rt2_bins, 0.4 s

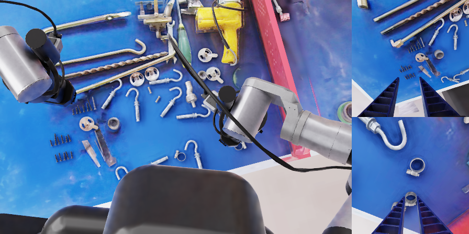R 286 -166 16, 0 0 -100, 81 -59 0, 24. L 300 275 170, 0 0 -100, -9 -100 0, 40. Camera 134 -13 1162, 15 1 -99, 8 -100 0

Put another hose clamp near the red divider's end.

0 127 128 136 128 128 125 173 128 128 128 128 128 128 156
